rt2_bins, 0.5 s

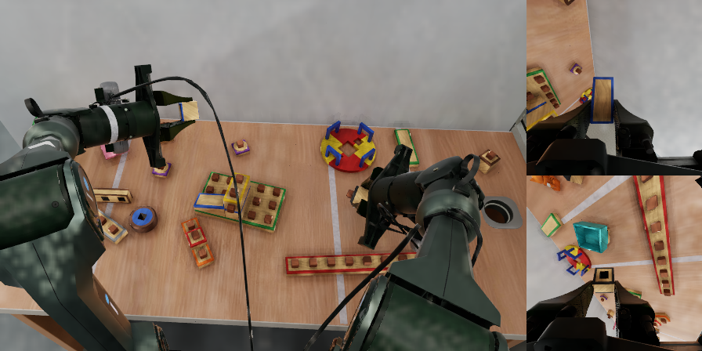R 282 -181 111, 49 25 -83, -85 35 -39, 31. L 402 138 177, 65 -64 -41, 61 12 78, 31. Camera -112 -31 712, 58 3 -81, 6 -100 0

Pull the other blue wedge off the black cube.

0 122 130 93 155 169 121 255 128 128 128 128 128 128 255
